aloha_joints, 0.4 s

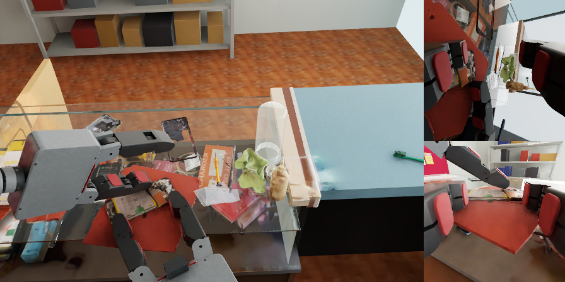R joints -70 109 147 79 -59 -97 -84, 455 144 9, 91 42 -6, 42 -91 0, 106. L joints 36 80 -70 -114 -50 95 -83, 550 134 67, 55 -66 -51, 13 -53 84, 106. Camera -3 -2 676, 71 0 -71, -3 -100 -3
[0.622, 1.399, -1.225, -1.989, -0.878, 1.661, -1.449, 1.00, -1.224, 1.895, 2.560, 1.385, -1.036, -1.699, -1.467, 1.00]

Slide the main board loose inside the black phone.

[0.616, 1.380, -1.306, -1.945, -0.968, 1.688, -1.352, 1.00, -1.224, 1.895, 2.560, 1.385, -1.036, -1.699, -1.467, 1.00]
